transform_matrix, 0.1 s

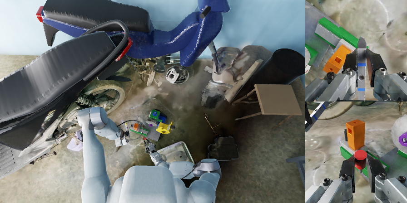R 400 55 141, 81 50 -31, 53 -85 0, 16. L 424 192 164, 20 -22 -96, -22 94 -26, 12. Camera 58 -6 1557, 44 0 -90, 2 -100 1
right matrix: 0.261 0.531 0.806 0.400 0.165 -0.847 0.504 0.055 0.951 0.001 -0.309 0.141; gripper: 0.016
left matrix: -0.955 -0.222 0.197 0.424 -0.264 0.939 -0.220 0.192 -0.136 -0.262 -0.955 0.164; gripper: 0.012

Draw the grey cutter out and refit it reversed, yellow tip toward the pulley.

right matrix: 0.262 0.530 0.806 0.400 0.166 -0.848 0.504 0.055 0.951 0.002 -0.310 0.141; gripper: 0.000
left matrix: -0.998 0.027 0.062 0.402 0.019 0.992 -0.126 0.192 -0.065 -0.125 -0.990 0.150; gripper: 0.000
